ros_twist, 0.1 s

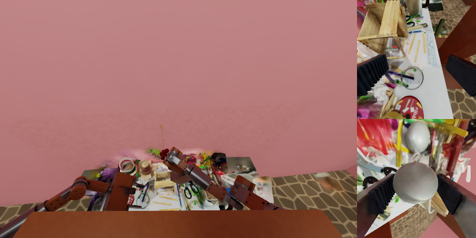R 369 -115 94, 6 -57 -82, 5 -82 57, 58. L 272 200 136, 3 -71 -71, -100 -4 0, 88. Base. Camera 55 1 871, 75 -1 -66, -1 -100 1

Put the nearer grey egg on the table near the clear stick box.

right_twist: {linear: {x: -0.059, y: 0.023, z: -0.010}, angular: {x: 0.21, y: 0.05, z: -0.03}}
right_gripper: {position: 0.054}
left_twist: {linear: {x: 0.000, y: 0.000, z: 0.000}, angular: {x: 0.00, y: 0.00, z: 0.00}}
left_gripper: {position: 0.088}
cmd_vel: {linear: {x: 0.000, y: 0.000}, angular: {z: 0.00}}
